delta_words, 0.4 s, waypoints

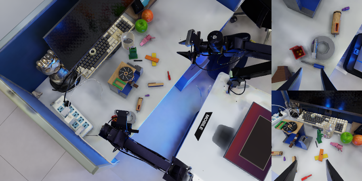R 213 1046 505, -87 45 21, 24 1 97, 46. L -69 1212 166, 4 86 51, 99 2 -11, 30. Camera 1332, 0 96 27, 100 0 0

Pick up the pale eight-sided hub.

R left 1 down 1 near 2 ccw 1 open 1 L left 5 down 44 away 7 tipnear 5 cw 8 tipright 3 open 1
